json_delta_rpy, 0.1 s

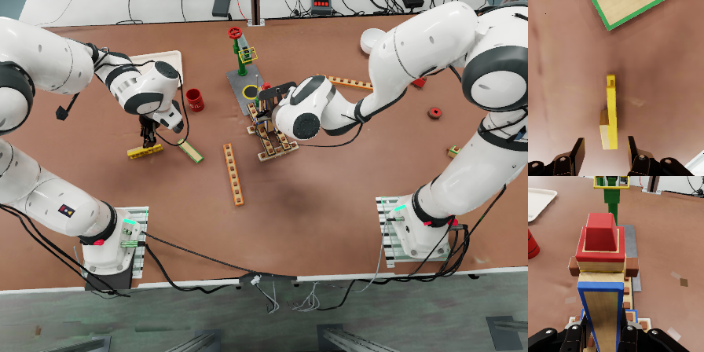R 370 -35 152, 67 22 -71, 31 -95 0, 32. L 315 432 81, -14 48 -87, -96 -27 0, 50. Camera -257 11 1030, 39 -1 -92, -5 -100 -1

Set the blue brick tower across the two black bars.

{"right": {"position": {"x": -0.3, "y": -0.9, "z": 0.8}, "rotation": {"roll": 0.0, "pitch": -0.5, "yaw": 0.0}, "grip": 0.47}}
